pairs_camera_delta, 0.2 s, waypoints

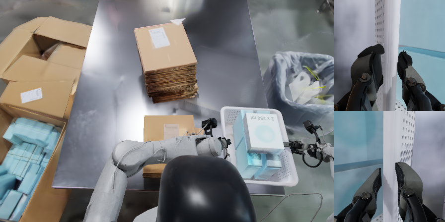R 566 163 1117, -58 -8 81, 74 38 56, 18. L 278 151 1121, 51 1 86, 82 -31 -48, 17. Camera 1225, 2 -46 -89

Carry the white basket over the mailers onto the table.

R: position x=+1 y=+16 z=+24 rotation rx=-0.7 ry=-0.3 rz=+0.8 grip=-18 | L: position x=+7 y=+15 z=+21 rotation rx=+0.6 ry=+0.7 rz=+0.5 grip=-17
